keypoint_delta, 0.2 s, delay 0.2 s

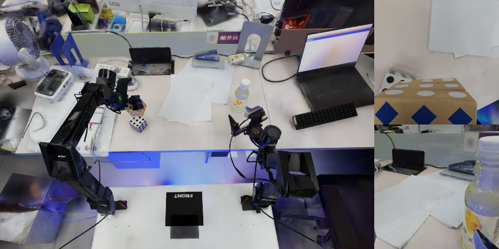R 201 812 494, -48 8 87, 88 6 48, 87. L -235 785 513, 40 86 31, 91 -35 -20, 57. Camera 951, -2 88 48, 100 2 0

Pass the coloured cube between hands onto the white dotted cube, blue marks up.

R513516515557521554589511492 L518541498393545512464492499
